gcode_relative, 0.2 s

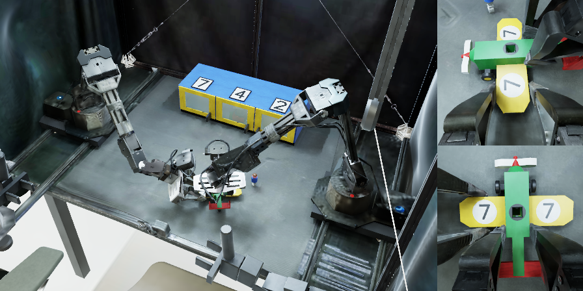R -140 -101 38, 37 20 -91, 48 -88 0, 28. L -141 -46 21, 39 -72 -57, -88 -47 0, 40. Camera -963 -468 1076, 67 30 -68, 41 -91 0

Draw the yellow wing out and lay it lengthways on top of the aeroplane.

T1 G91 G1 X0.0 Y0.0 Z0.0 A0.0 B0.0 C0.0 S0.0
T2 G91 G1 X-4.3 Y6.7 Z0.8 A0.0 B0.0 C0.0 S0.5
